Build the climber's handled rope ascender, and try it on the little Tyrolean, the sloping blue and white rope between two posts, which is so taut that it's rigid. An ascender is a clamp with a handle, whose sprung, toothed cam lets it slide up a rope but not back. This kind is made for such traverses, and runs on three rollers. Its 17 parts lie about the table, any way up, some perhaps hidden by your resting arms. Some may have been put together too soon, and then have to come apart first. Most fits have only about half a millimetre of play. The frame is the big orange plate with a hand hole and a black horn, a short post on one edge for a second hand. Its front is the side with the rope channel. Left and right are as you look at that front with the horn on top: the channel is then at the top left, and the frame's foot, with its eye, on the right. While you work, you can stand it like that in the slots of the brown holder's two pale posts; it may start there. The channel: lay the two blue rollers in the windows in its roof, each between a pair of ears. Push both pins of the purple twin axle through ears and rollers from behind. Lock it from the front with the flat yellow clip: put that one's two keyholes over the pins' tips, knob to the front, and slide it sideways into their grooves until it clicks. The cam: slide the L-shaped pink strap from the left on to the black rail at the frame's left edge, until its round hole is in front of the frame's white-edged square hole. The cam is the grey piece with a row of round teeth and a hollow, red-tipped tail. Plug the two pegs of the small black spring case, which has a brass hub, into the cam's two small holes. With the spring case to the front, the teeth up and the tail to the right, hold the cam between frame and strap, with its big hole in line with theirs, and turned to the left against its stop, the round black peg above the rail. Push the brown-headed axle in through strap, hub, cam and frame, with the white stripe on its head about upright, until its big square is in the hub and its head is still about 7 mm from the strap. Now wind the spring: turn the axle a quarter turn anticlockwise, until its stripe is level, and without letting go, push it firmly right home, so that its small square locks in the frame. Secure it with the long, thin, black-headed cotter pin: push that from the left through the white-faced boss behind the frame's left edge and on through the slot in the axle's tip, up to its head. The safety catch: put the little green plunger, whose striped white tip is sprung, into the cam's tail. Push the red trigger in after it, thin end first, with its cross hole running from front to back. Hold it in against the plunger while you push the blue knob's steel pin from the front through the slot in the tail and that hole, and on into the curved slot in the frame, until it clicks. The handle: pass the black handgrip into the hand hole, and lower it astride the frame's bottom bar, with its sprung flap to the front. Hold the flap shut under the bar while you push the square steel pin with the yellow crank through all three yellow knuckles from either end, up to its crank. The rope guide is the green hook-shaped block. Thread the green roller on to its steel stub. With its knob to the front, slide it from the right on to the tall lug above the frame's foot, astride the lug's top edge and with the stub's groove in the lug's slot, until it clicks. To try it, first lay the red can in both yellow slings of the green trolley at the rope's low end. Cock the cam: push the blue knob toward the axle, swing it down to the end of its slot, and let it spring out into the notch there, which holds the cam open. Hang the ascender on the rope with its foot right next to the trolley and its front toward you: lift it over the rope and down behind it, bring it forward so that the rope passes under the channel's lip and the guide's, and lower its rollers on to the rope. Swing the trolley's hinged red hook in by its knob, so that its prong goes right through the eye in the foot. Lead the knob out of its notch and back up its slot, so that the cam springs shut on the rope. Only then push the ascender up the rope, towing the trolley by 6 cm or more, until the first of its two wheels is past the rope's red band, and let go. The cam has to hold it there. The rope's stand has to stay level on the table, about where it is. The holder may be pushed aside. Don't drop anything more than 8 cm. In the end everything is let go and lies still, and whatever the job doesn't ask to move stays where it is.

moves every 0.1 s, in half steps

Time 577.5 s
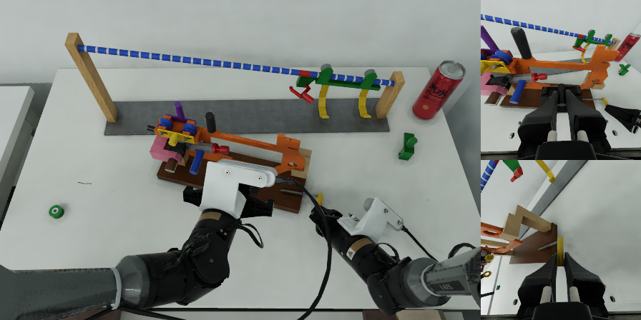C560 R535668318470558576572566478010 L495640326520548585598497479013

R494458544524512512491 L518538517502510512490
R497456538524510512491 L519524506500512509490
R498454535523508510491 L518516500501512506490
R500454534523508510491 L517512498501512506490
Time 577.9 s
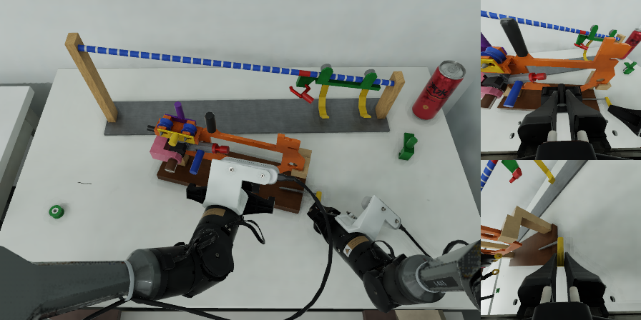C560 R534668319471558576571566477010 L496643328519549585598498479013

R499456532523508510491 L516512496502512508490
R499456532523508510491 L516514496502512508490
R498456530523506510491 L512512496501510506490
R498460526523504508491 L507508496500506504490
